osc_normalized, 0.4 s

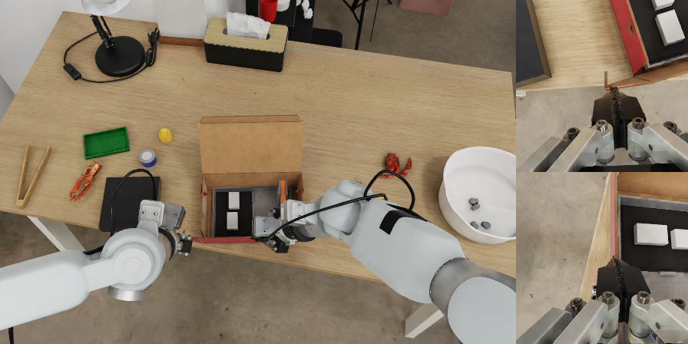R 534 22 75, 8 55 -83, 96 17 21, 3. L 502 176 98, 44 -2 -90, -4 -100 0, 0. Camera 170 -43 1049, 48 7 -88, 15 -99 0

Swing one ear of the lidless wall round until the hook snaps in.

[0.076, 0.014, 0.005, -0.051, 0.260, 0.000, 1.00, -0.004, 0.001, -0.004, 0.000, 0.000, 0.000, 1.00]
